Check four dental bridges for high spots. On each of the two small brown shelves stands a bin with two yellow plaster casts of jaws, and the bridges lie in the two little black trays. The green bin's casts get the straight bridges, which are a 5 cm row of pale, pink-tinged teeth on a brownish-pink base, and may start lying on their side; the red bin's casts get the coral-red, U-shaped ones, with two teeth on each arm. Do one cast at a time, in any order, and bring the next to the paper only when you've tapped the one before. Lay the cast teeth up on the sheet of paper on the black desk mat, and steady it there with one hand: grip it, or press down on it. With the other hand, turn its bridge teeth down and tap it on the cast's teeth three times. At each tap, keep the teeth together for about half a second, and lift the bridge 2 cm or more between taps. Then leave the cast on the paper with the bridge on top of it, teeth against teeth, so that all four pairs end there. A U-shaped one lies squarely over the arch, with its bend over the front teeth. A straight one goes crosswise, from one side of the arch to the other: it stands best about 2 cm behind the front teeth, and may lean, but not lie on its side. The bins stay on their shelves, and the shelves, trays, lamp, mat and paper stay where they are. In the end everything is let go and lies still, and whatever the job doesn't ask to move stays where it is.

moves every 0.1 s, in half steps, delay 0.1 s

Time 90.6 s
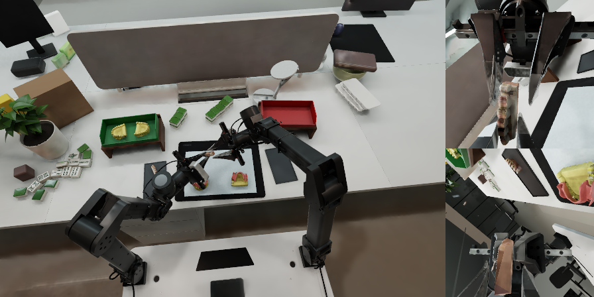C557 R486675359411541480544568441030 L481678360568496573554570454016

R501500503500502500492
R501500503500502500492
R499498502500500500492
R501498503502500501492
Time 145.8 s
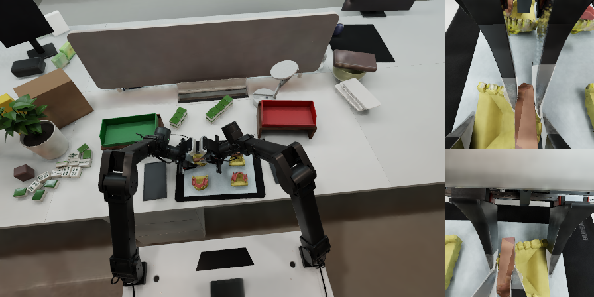C557 R474709372418556495494500600014 L470718376583555504504502400058

R498440499 L488524497498498511500
R501492498 L488524497498498511500
R501542498 L488524497498498511500
R503558499 L488524497498498511500
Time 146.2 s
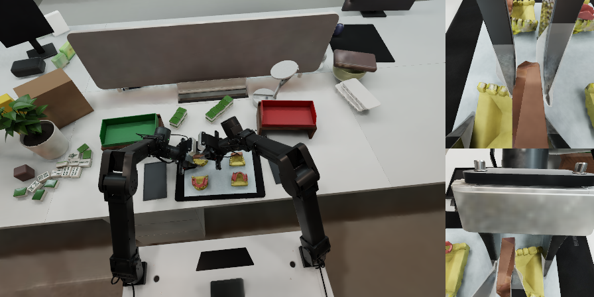C557 R474704372418557496494500600014 L470718376584555504504502400058

R506550502 L488524497498498511500
R503522502 L488524497498498511500
R504518500 L488524497498498511500
R507518497 L488524497498498511500
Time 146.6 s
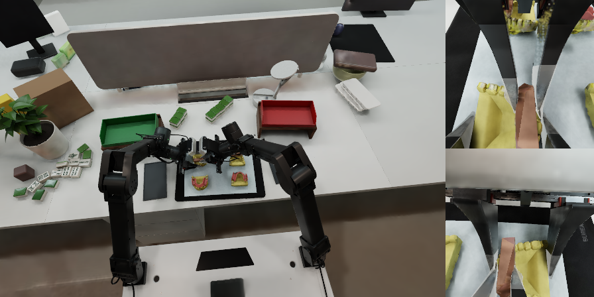C557 R473709372417555496494498600014 L470718376584555504504502400058

R507518497496502495500 L488524497498498511500
R505514496496502495500 L488524497498498511500
R503510495496502495500 L488524497497498512500
R502488497496502495500 L497506498498498511500
R502466497496502495500 L507490497498498511500
R502450497 L504492498498498511519
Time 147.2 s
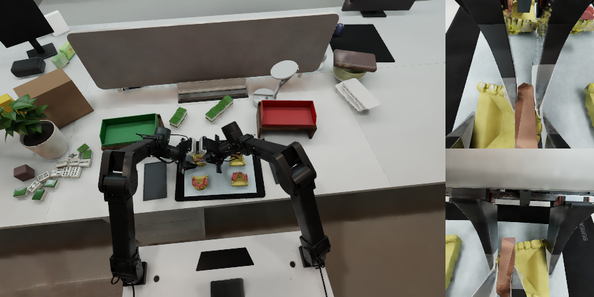C557 R474709372418557495494500600014 L471717376582557505504502400058

R498440499 L502496497498500506519
R499460497 L506486494498502496512
R501496498491500499500 L506486494
R501516498484500499500 L506486494497502493500
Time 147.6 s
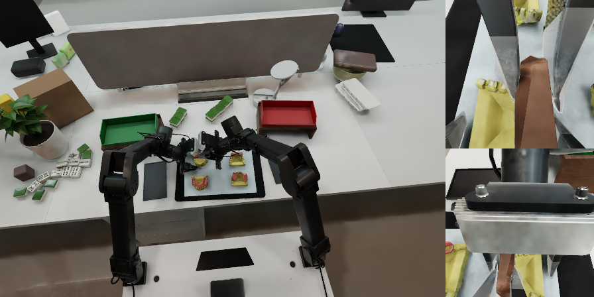C557 R473701372418557495494500600014 L470719376579561505505502400076

R499522497481500500500 L507486493497502493500
R500514496486500500500 L509486494498502492500
R499504497492500502500 L504480493498502492500
R497502498495498504500 L500476493498502492500
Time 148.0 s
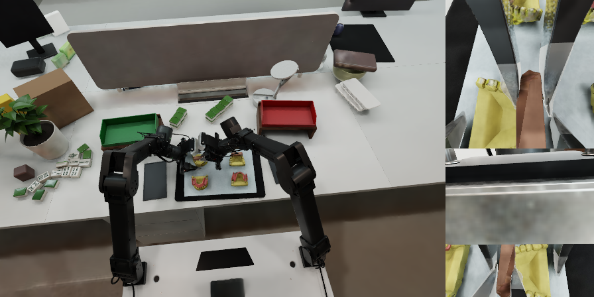C557 R473706372419558492495507600014 L470719376578562505505502400076

R498504499 L497472493498502492500
R498506499 L497468493500502493500
R498504499 L499464494500502493500
R498502496 L503464495501502491500
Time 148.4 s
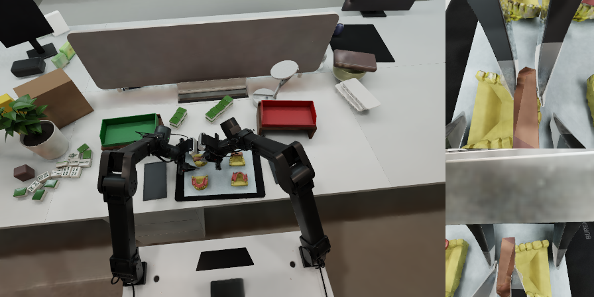C557 R473707372419558491495508600014 L468718376578563505506500400076

L507468497502502489500
R499498497 L508472498502502489500
R499498497 L509474496500504488500
R498498496 L509474496500504488500
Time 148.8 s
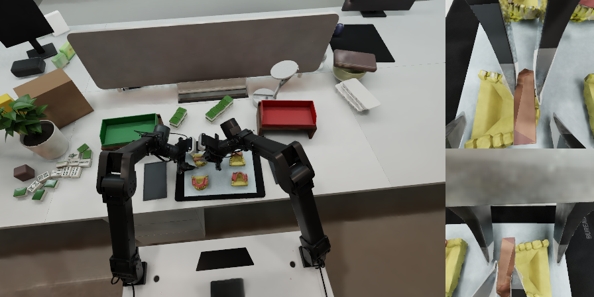C557 R473708372419558491494508600014 L467717376577563505506501400076

R499496497 L509474496500502488500
R499496497 L510476495500502488500
R498496496 L512476496500502488500
R499496497 L511474498500502488500
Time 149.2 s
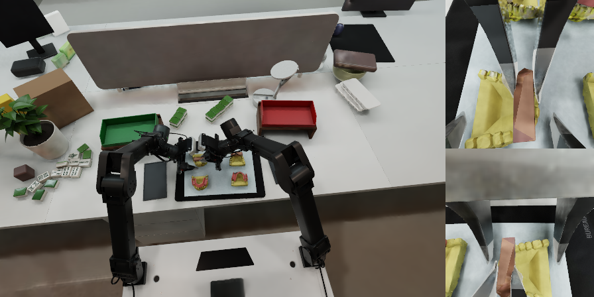C557 R473708372419558491494508600014 L467717376577563505506501400076

R499496497 L511474498500502488500
R498496496 L511474498500502488500
R499496497 L512474496500502488500
R499496497 L512474496500502488500
R499496497 L511474498500502488500
R499500497497498501500 L511474498500502488500
R500506500498498499500 L511474498500502488500
R500506500 L511474498500502488500
R500504500 L511474498500502488500
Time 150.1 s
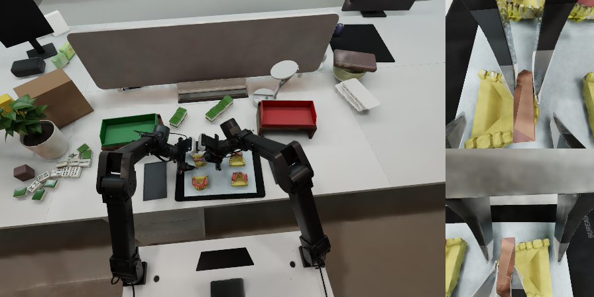C557 R473709372419558490494509599014 L467717376578563505506501400077

L500452496502502489500
L486436496500502493500
R500500500500498500526 L474428496
R502500501500498500526 L469430492
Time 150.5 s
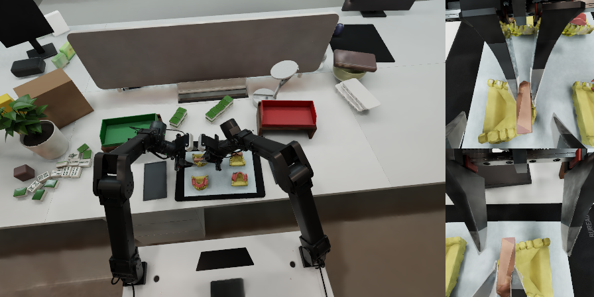C557 R473709372419558490494509599019 L466709376580560505506501400077

R501500498498500499515 L473438490
L473436490
L471432489
L482450491
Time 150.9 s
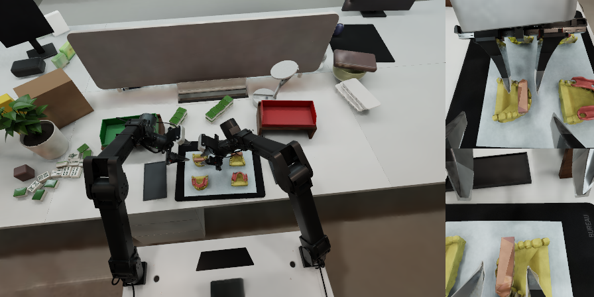C557 R473709372419558490493509599039 L459697376580560505506501400077

R506484499 L487462491
R512466500 L487464491
R521446501 L490474494
R526434504 L499488494
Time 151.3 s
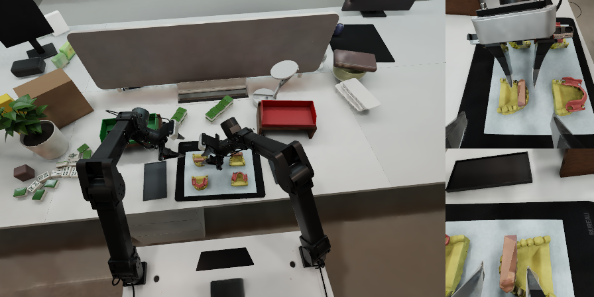C557 R475707372420559489494510599039 L456689375580560505505501400077

R531428503 L505496496
R535428501 L505496496
R532434499 L504496498
R527442496 L504496498
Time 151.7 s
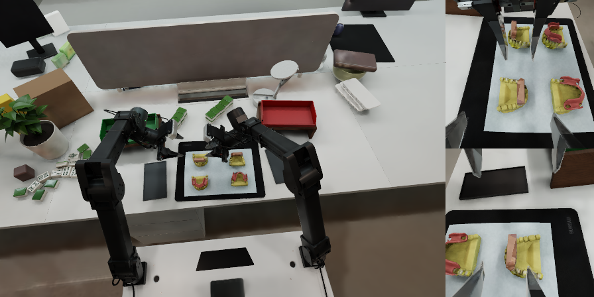C557 R480694374420559490495509599039 L455689375580560505505500400077

R522452495 L505496496
R519458496 L505496496
R517466496 L506496499
R512474496 L506496499
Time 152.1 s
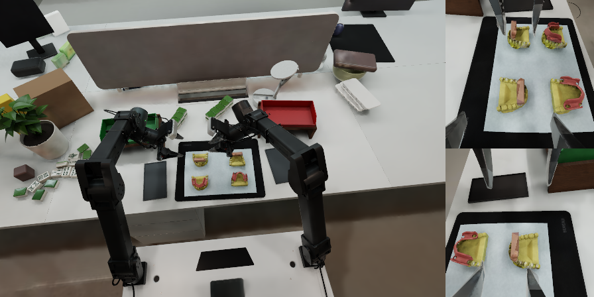C557 R485686374420559490494510599039 L455689375580560504505500400077

R509476496 L504496498
R507476497 L505496496
R507476497 L505496496
R508476498 L504496498
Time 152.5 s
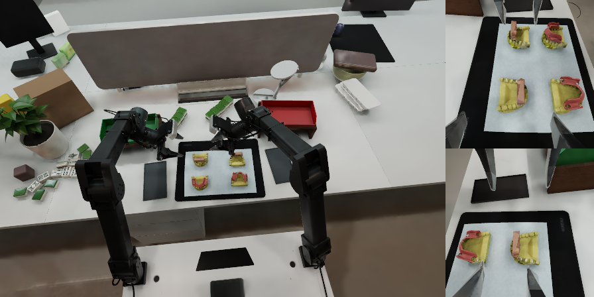C557 R486683374420559490494510599039 L455689375580560504505500400077

R508476498 L506496499
R507478497 L507496497
R503482495 L505496496
R502488497 L504496498
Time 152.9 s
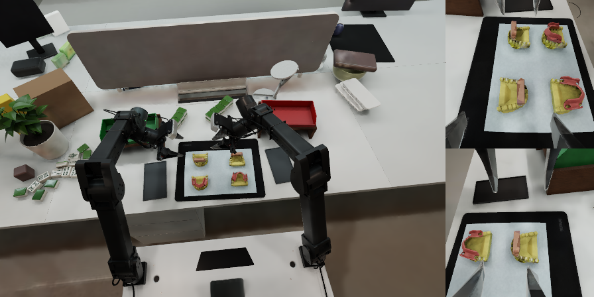C557 R487681374420559490494510599039 L455689375580560505505500400077

R501490498 L504496498
R501490498 L505496496
R499490497 L505496496
R499490497 L506496499
R499490497 L506496499
R499492497 L505496496
R499492497 L505498496
R499492497 L505496496
R499492497 L506496499
R499492497 L506496499
R501492498 L504496498
R501494498 L504496498
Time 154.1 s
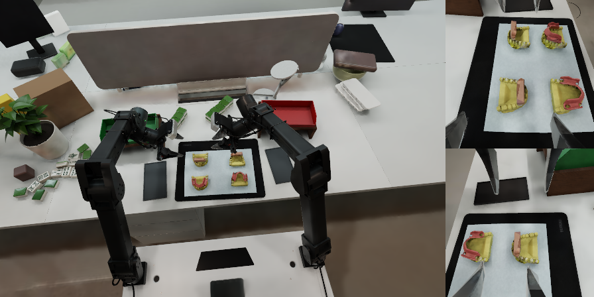C557 R487680374419558489494510599039 L455689375580560504505500400077

L506496499
L504496498
L504496498
L505496496
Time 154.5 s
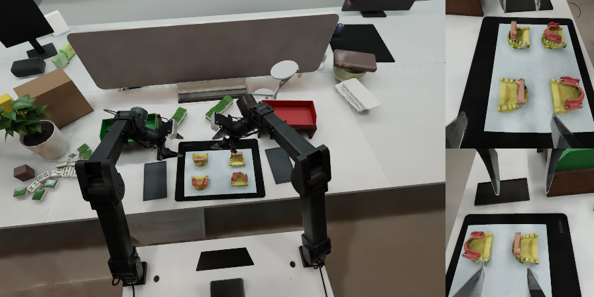C557 R488680374419558489494510599039 L455689375580560504505500400077

L505496496
L506496499
L506496499
L505496496
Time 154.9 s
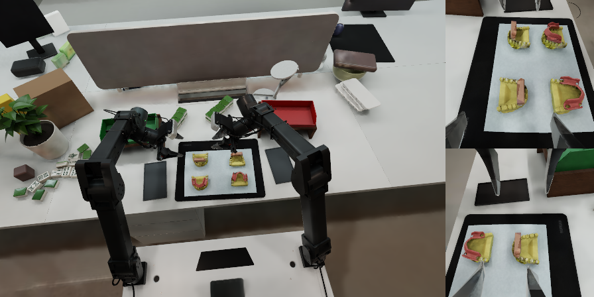C557 R488680374419558489494509599039 L455689375580560505505501400077

L505498496
L505498496
L506496499
L506496499
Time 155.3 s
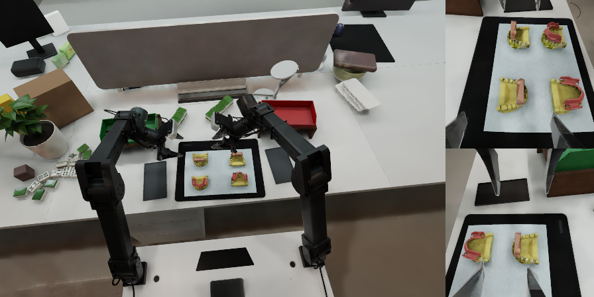C557 R488680374419558489494509599039 L455689375580560504505500400077

L504496498
L504496498
done
